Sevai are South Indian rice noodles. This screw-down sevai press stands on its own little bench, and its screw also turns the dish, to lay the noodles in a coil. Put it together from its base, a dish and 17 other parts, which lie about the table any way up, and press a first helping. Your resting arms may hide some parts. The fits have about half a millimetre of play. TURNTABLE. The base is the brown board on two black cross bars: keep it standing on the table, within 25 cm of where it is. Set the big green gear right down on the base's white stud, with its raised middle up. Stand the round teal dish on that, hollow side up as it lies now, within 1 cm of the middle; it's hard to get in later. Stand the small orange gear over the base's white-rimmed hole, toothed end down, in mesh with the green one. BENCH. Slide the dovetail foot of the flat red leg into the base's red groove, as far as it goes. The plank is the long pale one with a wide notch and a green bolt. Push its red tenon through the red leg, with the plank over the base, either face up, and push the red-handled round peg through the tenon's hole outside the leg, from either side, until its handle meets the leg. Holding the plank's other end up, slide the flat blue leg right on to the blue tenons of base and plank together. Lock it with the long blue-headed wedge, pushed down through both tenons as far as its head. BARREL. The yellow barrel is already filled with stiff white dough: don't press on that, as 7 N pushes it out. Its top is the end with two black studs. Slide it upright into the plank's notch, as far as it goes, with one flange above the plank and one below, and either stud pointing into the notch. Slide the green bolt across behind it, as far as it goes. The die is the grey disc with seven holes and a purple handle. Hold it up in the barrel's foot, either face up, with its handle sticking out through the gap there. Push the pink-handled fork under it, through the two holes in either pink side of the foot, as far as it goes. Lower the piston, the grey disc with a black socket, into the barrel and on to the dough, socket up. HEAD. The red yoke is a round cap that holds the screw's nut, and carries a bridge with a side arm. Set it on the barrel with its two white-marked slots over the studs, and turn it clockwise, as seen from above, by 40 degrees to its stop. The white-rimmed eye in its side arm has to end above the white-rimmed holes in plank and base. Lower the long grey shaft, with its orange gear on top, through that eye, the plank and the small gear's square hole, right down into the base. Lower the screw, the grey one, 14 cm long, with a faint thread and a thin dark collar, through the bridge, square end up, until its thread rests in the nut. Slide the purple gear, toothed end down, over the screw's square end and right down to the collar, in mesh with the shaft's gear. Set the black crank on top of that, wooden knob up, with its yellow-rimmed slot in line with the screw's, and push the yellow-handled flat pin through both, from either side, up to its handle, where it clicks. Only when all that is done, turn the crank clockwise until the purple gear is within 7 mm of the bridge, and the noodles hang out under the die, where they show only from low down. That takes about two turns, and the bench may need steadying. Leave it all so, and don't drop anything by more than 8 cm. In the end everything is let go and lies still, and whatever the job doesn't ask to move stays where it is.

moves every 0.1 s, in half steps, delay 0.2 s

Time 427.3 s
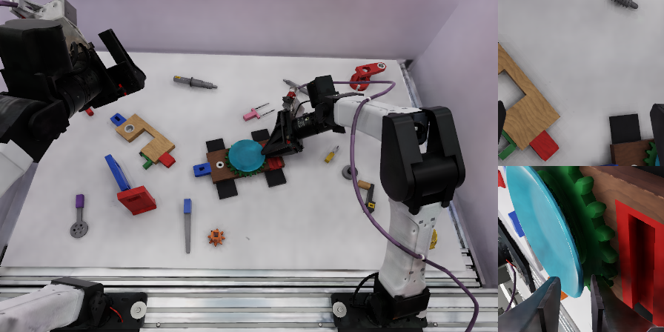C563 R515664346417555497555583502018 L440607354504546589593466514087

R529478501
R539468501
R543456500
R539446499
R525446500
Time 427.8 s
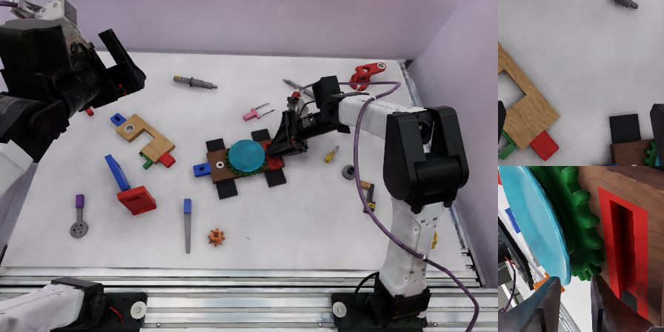C563 R519664347417555497555583501018 L440607354504546589593466514087

R512452497
R501456496506496501500
R498460499506498501500
R498458500506498501500
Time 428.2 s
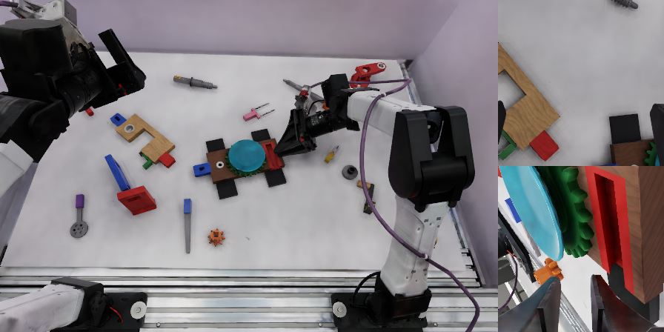C563 R523663347417556497556583499018 L440607354504546589593466514087

R499460502506498501500
R497462503506498501500
R497470505506500501500
R499486502
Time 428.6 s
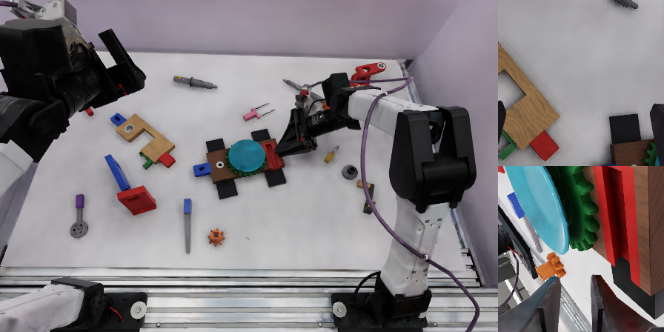C563 R523661346417556496556583500018 L440607354504546589593466514087

R500500500
R501508498
R501510498
R500510498
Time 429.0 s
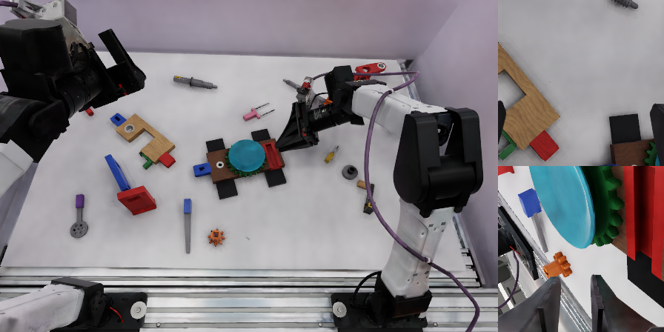C563 R523656347417555498555583503018 L440607354504546589593466514087

R500508498
R500508498
R500508500
R500508500
R501508498
R502508500
R511504495503502495500 L509510485496502499500
R518498491506502492500 L520520472491506496500
R532490486513504485500 L531536451483508496500
R544476487522506480500 L543550432476512496500
R550464492529508476500 L546552427474512496500
R554460495535508475500 L547556423472512497460
R556466494535508473500 L545560423470510497460
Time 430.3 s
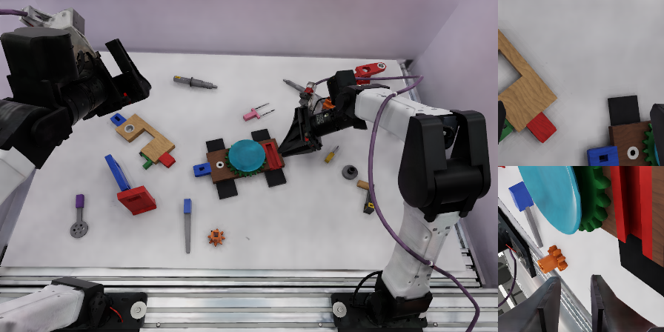C563 R526656344419559499559581501018 L444611349507551586593466513087

R560476493534508469500 L548566418468512497461
R549488498527506475500 L533552434475508498489
R549486500526506473500 L531550433475506500493
R551486498526506473500 L532552430476506502500
